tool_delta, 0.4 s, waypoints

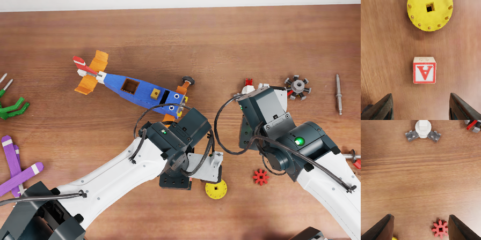R 170 714 252, 4 88 48, 99 2 -12, 50. L 0 813 171, 18 98 -3, -10 -1 -99, 52. Camera 904, -1 93 36, 100 1 0

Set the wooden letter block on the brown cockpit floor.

R500500500500500500501 L498503541500500502501
